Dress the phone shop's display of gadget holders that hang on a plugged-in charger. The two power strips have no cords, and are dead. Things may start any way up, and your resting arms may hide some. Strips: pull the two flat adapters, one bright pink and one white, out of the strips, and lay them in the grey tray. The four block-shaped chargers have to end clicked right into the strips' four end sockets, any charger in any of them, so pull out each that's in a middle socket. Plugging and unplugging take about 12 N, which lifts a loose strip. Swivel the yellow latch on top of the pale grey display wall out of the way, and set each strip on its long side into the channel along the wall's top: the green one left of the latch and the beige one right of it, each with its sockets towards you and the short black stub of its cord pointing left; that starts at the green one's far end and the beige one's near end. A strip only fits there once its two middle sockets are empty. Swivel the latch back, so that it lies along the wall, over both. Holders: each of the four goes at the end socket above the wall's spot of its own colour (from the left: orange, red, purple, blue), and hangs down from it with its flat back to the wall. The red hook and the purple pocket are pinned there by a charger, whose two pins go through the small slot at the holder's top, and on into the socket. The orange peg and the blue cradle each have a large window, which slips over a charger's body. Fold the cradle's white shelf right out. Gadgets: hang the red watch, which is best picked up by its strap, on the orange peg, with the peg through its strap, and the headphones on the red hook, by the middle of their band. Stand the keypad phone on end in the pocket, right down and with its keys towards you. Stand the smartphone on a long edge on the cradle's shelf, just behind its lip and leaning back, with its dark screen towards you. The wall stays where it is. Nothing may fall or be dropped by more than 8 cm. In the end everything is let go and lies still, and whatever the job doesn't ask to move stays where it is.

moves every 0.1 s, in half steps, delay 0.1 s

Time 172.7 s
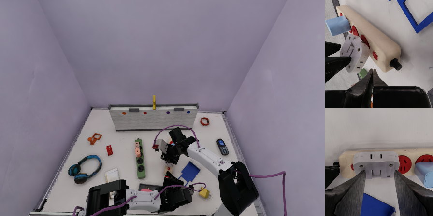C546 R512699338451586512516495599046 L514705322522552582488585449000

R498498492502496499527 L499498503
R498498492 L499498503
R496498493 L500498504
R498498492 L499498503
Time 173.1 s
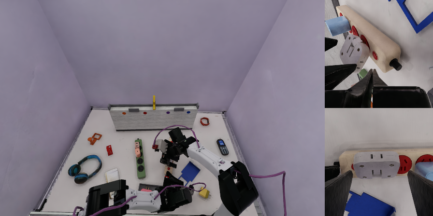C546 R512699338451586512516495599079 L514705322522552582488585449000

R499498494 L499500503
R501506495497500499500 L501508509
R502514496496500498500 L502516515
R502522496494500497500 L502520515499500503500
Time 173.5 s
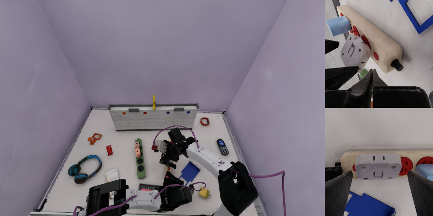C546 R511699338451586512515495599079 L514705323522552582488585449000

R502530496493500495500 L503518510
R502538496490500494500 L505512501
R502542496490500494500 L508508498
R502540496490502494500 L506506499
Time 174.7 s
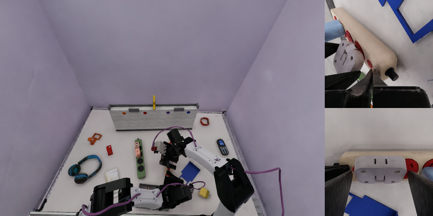C546 R512703337453588508514498599079 L514709325521554582486584448000

R500518500 L493520492495502503500
R500518500 L493520492493502504500
R500516500 L493520492495502503500
R498510501 L493518492495502503500
R498500504 L493518492495502503500
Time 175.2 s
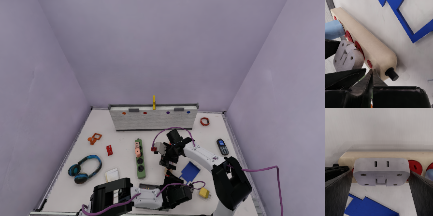C546 R512706337455589506514500599079 L514709325521554582486584448000

R498496504 L493518492496502505500
R498496504 L493518492496502505500
R498496504 L493516492495502503500
R498496504 L493516492
R498496504 L493516492
R498496504 L493516492496502505500
R498496504 L493516492496502505500
R498496504 L493516492496502505500
R498498504 L493516492496502505500
L493516492496502505500
L492516493496502505500
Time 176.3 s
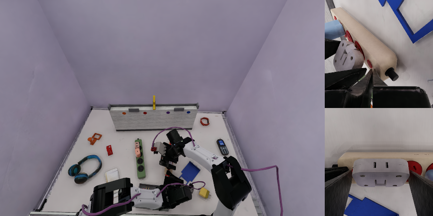C546 R512706337454589506514500599079 L514709325521553582486584448000

L493516492496502505500
L493516492495502503500
R500500500500502500460 L492526491491502505500
R499500498500502500460 L490534487491504508500
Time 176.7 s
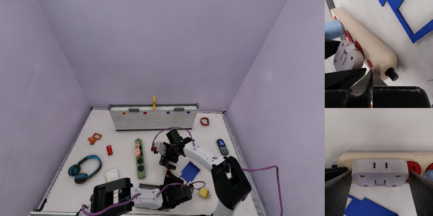C546 R512706337454589507514500599074 L514709325521553582486585448000

R499500498500502500460 L487544485486504508500
R499500498500500500460 L485550481484504509500
R499500498500500500460 L485554481483504510500
R499500498500500500460 L483560478482506513500
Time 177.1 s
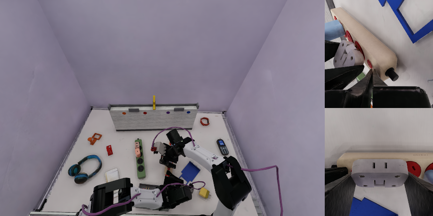C546 R512706337454589507514500599065 L514709325521553582486585448000

L482564476479506512500
L481570474477506513500
L480576473476506514500
L479578471474506515500
L479578471474506515500
L479576471476506514500
L479576471476506514500
L479576471476506514500
L479576471476506514500
L479576471476506514500
L479576471476506514500
L479576471476506514500
L479576471476506514500
L479576471476506514500
R493488504503500505490 L479576471476506514500
R485476511508500509490 L479576471476506514500
R481468515509500511490 L479576471476506514500
R476460518512500514490 L479576471476506514500
R476458518512500514490 L479576471476506514500
R474452522513498515490 L479576471476506514500
R470448524514498517490 L479578471476506514500
R470446524515498519490 L479576471476506514500
R467442526516498521490 L479576471476506514500
R465436527517498522490 L480576473476506514500
R463434528519498521490 L479576471476506514500
R461432529520498523490 L479576471476506514500
R461428532520498523490 L479576471476506514500
R461428532520498523490 L479576471476506514500
R461428532520498523490 L479576471476506514500
R461428532520498523490 L479576471476506514500
R461428532520498523490 L479576471476506514500
R461430532520498523490 L479576471476508514500
R462432531519498521490 L479578471474508515500
R464438530516498521490 L480578470474508515500
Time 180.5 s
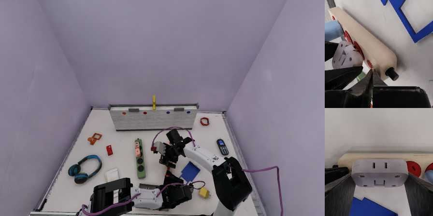C546 R511704337454588508514499599065 L514709325520553583487585449000

R468442528515498519490 L482580469474510515500
R471448526513498518490 L483582466471510514500
R476456523512498516490 L483584463470512515500
R506512499 L483578466472510516500
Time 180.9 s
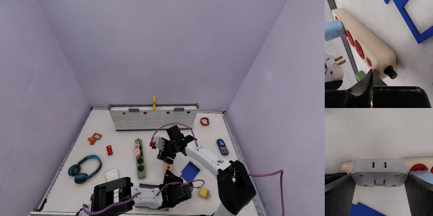C546 R503688344439577520514486598065 L514709326520552583488585449000

R549630460468504468490 L483576466472510516500
R567692448451508452490 L484576465472510516500
R568680449452508454490 L484578465472510516500
R562640455464506461490 L484578465472510516500
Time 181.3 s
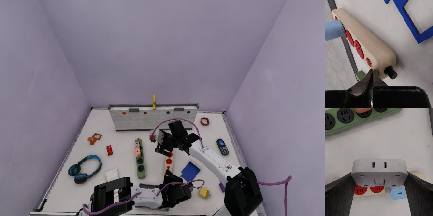C546 R500682346433571523513481597065 L514709326520552583488585449000

R548592468474504471490 L483576466472510516500
R532554479486502480490 L483576466472510516500
R520526491494502490490 L483578466472510516500
R509510495 L484576465472510516500
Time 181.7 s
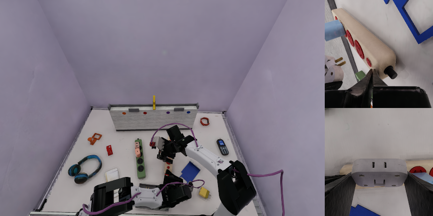C546 R505695341444582515514492599065 L514709326520552583488585449000

R504504500 L483576463472510516500
L484578465472510516500
R497496502 L483576466472510516500
R496496500 L483576466472510516500
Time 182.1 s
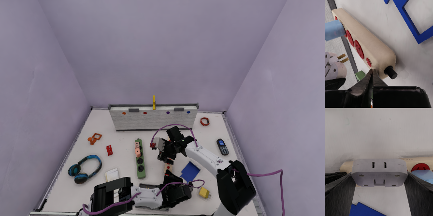C546 R507697341446583514514492599065 L514709326520552583488585449000

R496496500 L483578466472510516500
R496496500 L484576465472510516500
R497496502 L489554465481508511500
R497496502 L493534465489504509500
R497496502 L497512474496500505500
R496496500 L501492481503498501500
R496496500 L501492481
R497496502 L501494486
R497496502 L497486483
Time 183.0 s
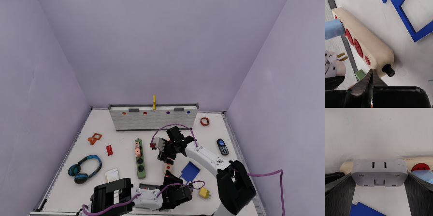C546 R507697341446583514514492599065 L514709325519552583489585449000

R497498502 L494478478500500500500
R496496500 L479462464498504497500
R497498502 L464446454498508492500
L443430457495512487500
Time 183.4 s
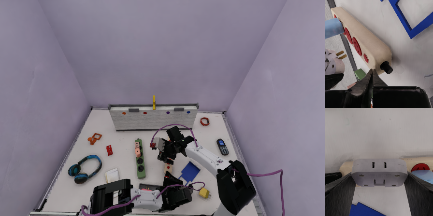C546 R506697341446583514514492599065 L512710322520553582487585448000

L437410471496512481500
L455400489499510475500
L457398509502512471500
L451406528501512474500
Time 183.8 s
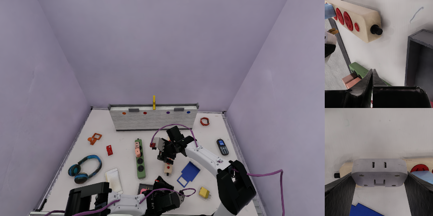C546 R506696341445582515514492599065 L501704315528559576486581443000

L441416538500514477500
R502494499 L446410547501516474500
R505490497 L455408549503520473500
R507486496499500498490 L456410551503522473500
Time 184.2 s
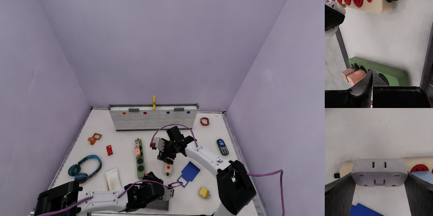C546 R506696341445582515514492599065 L489698319536561570489578438000

R519482489498498497490 L456414556504522475500
R528476481498498492490 L456416556505524476500
R539472475498498489490 L456420556505524481500
R551472464498498485490 L453426555504526484500
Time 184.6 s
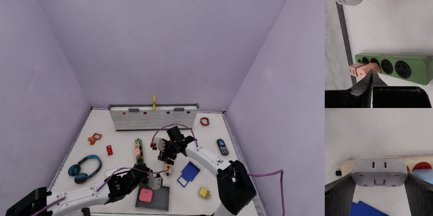C546 R508697340446583513514493599065 L479690328546560566495576435000

R559476454500498479490 L455432554504526486500
R567486445498500473490 L457434553504528486500
R567504429494500466490 L464430558506528487500
R562514420493500460490 L473418566510528485500
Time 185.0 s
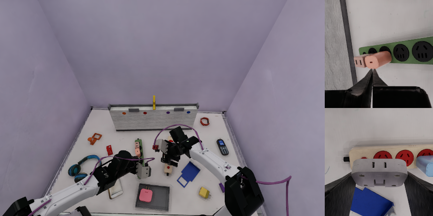C546 R513693335450586513513493599065 L468688336553561559496571430000

R554518418492500458490 L482408573514528485500
R536520406492498454490 L486416572515526487500
R530518400491500452490 L486430568513524490500
R526516413493504456490 L493440555512522493500
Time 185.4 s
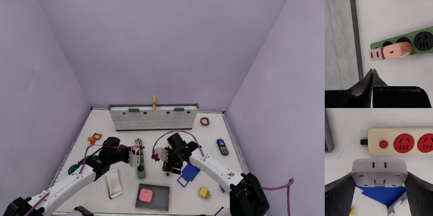C546 R516695324463593509509494599065 L461683347561558553496570428000

R522514414494506453490 L498440545515518494500
R518514416495510452490 L502442536516514495500
R517512421495508455490 L503444529516512495500
R502514423495508455490 L502446527517508497500
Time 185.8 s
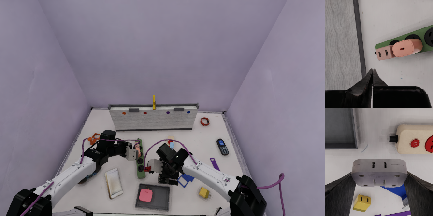C546 R514697311479598505505496600065 L460681352566558548494568427000

R491514432494510453490 L501446522518506499500
R479506443497510455490 L502448520519504501500
R463504448500508461490 L502448520519502501500
R460504454502510464490 L503448521519502501500
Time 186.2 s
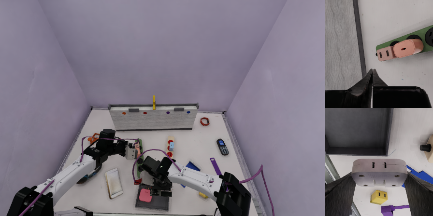C546 R508701300495600500503500600065 L460681352568557546493568427000

R469504462503510466490 L501448522519502501500
R477514472503508468490 L502452520518502499500
R489520481504508470490 L500466512512500500500
R498518489503506473490 L498482504507500500500
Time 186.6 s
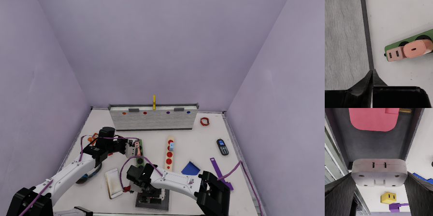C546 R499704293504600498505502600065 L460677354568555548492571430000

R506520494504504475490 L497484502506498499500
R512518497504502479490 L497486502
R517516502505500481490 L497492502
R517514502505500481490
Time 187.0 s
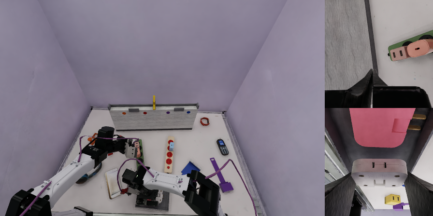C546 R498709292511599496507503600065 L460675354568553550492573432000

R515508503506498483490 L499504503
R514510504507498484490 L499504503
R512508505505498485490 L498506501
R510510506505498485490 L498506501
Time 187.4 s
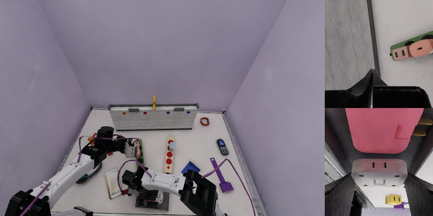C546 R498711291514599496508503600065 L460674355569553550492574433000

R512510505505498485490 L499508498
R510506506506498487490 L499508498
R508502507507498489490 L499510498
R508498507507498489490 L499510498
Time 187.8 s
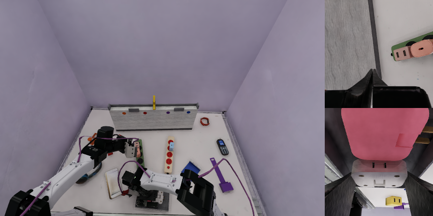C546 R498714291516599495508504600065 L460674355569552551492575434000

R510498506507498489490 L499508498
R510496506507498489490 L499508498
R510494506507498489490 L499508498
R510494506507498489490 L499508498
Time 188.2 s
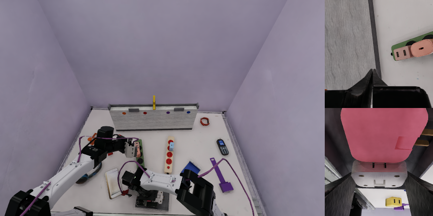C546 R498714291516599495508504600065 L460674355568552551493574434000

R512494505507498489490 L501508497
R512494505506498490490 L501508497
R513494502504498491490 L501508497
R512494500502500492490 L501506497
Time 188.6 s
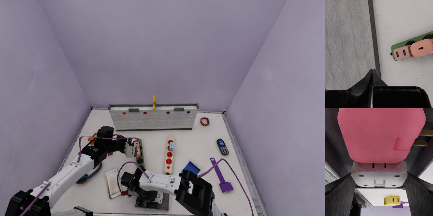C546 R498714292518598498507501600065 L460674355568552551493574433000

R509496499 L501504497
R506498499 L500504500
hold
hold
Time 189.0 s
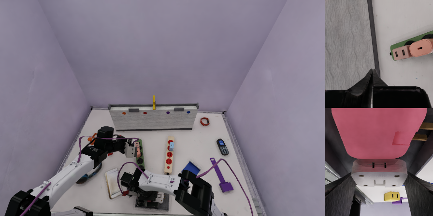C546 R500713292521598499507500600065 L460674355568553551493574433000

hold
hold
hold
R497500499498500501518
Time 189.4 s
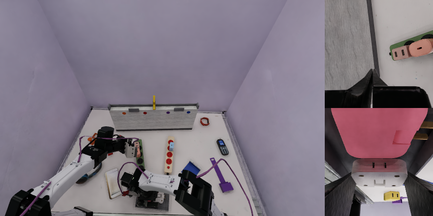C546 R500713292521598499507500600065 L460675355568553551493574433000

R497500499498500501518
R497500499498500501517
hold
R497492499
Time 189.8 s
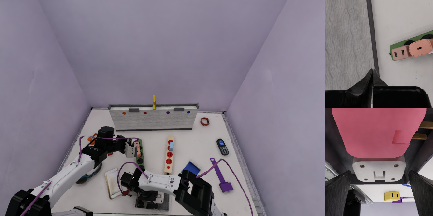C546 R500713292521598499507500600082 L460675355568553551493574433000

R497480499
R499458498499502503500
R505440497501504502500
R526428489503512505500
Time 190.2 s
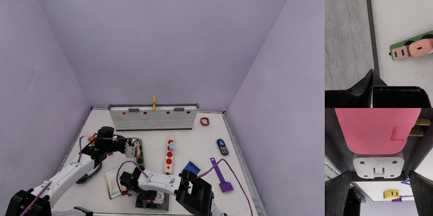C546 R499711292521598499507500600082 L460675355568553551493574433000

R545416486508520509500
R567424484513530518500
R593444485515540519500
R597472497516546516500
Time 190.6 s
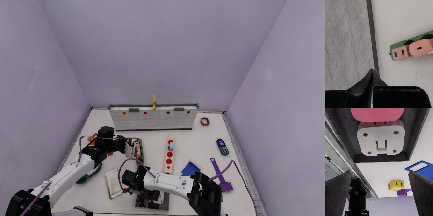C546 R504701290517599500514497599082 L460675355568553551493574433000

R582490518520552519500
R557496539524554521500
R545498550526554524500
R535496561528552525500
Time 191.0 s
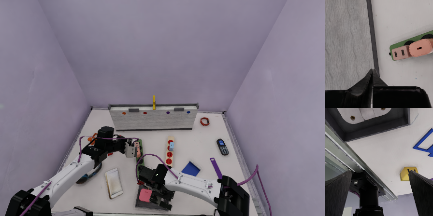C546 R518698291512599503537493593082 L460675355568553551493574433000

R532496567527552523500
R524496574529550522500
R522498578529550522500
R521498580529550522500
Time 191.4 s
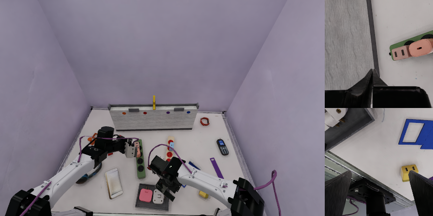C546 R523696300504599511560489579082 L460675355568553551493574433000

R521496580529550522500
R518494584529550522500
R518494584529550522500
R518494587529550522500
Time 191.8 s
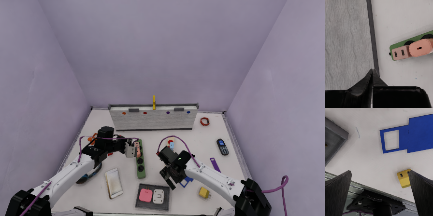C546 R526695310500598520578488561082 L460675355568553551493574433000

R517492589532550523500
R511490595532550523500 L510504497501498502500
R505488601534552522500 L520506495502496503500
R496488609532550523500 L544518493503490510500
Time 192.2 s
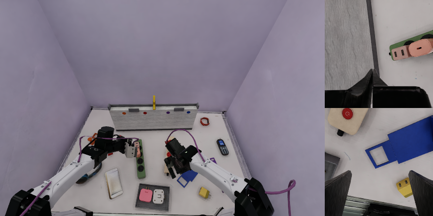C546 R529695321498596529591490540082 L460675355568553551493574433000

R487486618534550522500 L563526489505484513500
R481486603529538518500 L551524496506482510500
R475482605528534516500 L548526503509474511500
R473478601528532516500 L546522508511468512500
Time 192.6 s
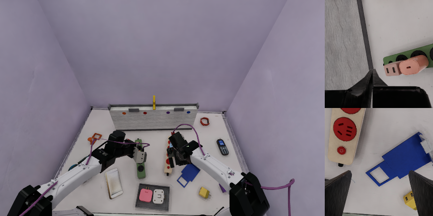C546 R529695332498593536598494520082 L471679351565557550488573433000

R471478609528534516500 L560524507514466513500
R470482612527534515500 L572528500515466514500
R467482611526532513500 L568522507517462513500
R465484611524530514500 L565512513520460511500
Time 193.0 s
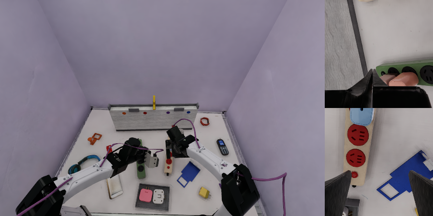C546 R524695344499591542600498507082 L481687348554563556485572433000

R471486598523526512500 L570498517524460509500
R478488586523524512500 L575486519526460506500
R484490576521522509500 L577484518526460506500
R489490564520518507500 L577490513525460507500
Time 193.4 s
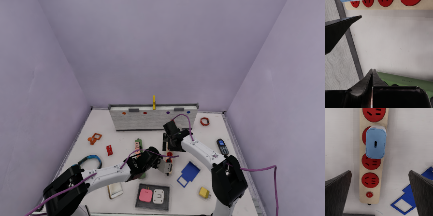C546 R519696353500589545600502497082 L494695346541566564484574434000

R491490556519514505500 L573496511523460508500
R496490546517510506500 L566502506521462509500
R500488539516508504500 L552508507519464510500
R499486538516508504500 L538508510517468509500
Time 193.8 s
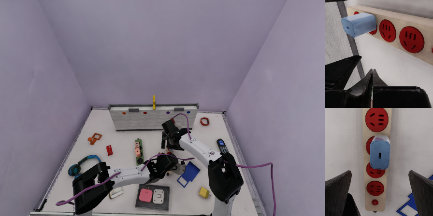C546 R518697357501589546600503493082 L508698346529563572487577438000

R500486537516506504500 L528506512516472507500
R500486537516506504500 L519498512513476506500
R499486535516506504500 L512496514514480504500
R501486534514506504500 L510494513511484503500
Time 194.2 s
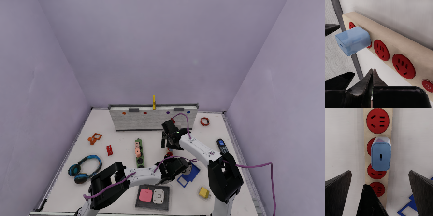C546 R518697357500588547600503493082 L514703347519562576488579439000

R503488529514506504500 L507494512512488500500
R501490522510504501500 L507492512510488501500
R499492514507502500500 L509490511511490498500
R498496504 L510488513510490497500
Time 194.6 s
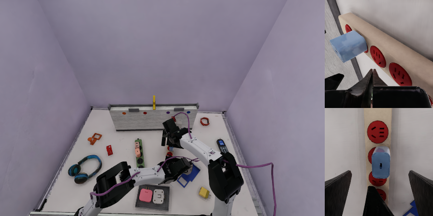C546 R518695361501585552599505490082 L515706348516562577488579440000

L506490515510492497500
L505488513510492497500
L505482513511492496500
L508478509511494496500
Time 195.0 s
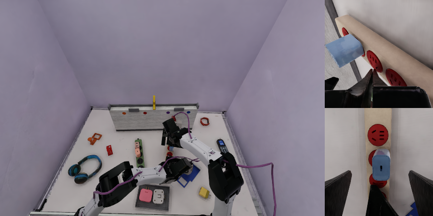C546 R518695362501585553599505490082 L515708348515562577488578439000

L508474509511494496500
L509472511512492493500
L509472511512492493500
L508474509510494494500
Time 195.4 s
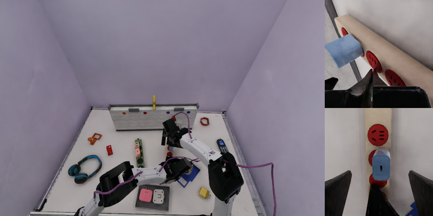C546 R518695362501585553599505490082 L515708349514561578488579440000

L506484506507496496500
L501494502
hold
hold
